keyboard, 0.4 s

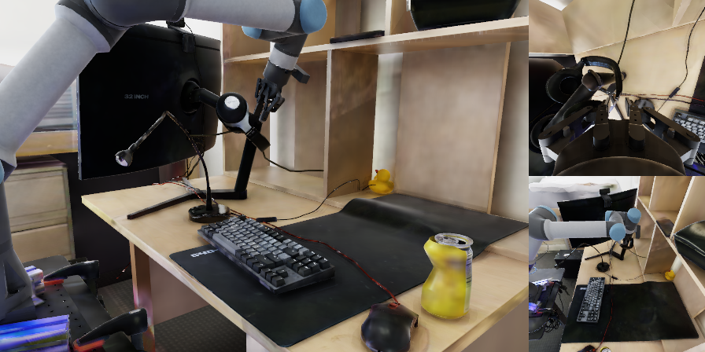R -10 54 1204, -37 88 31, 43 46 -78, 30. Camera 344, 0 20 98, 100 1 0

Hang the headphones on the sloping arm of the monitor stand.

> f1
